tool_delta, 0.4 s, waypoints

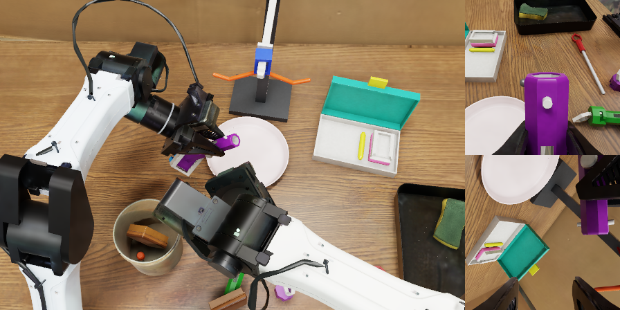R 39 628 282, 22 60 77, -50 -61 61, 39. L -14 673 364, 86 47 -22, -24 -1 -97, 24. Camera 867, 1 89 46, 100 -1 0

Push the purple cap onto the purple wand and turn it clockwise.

R509437490532516573512 L500500500500500500476
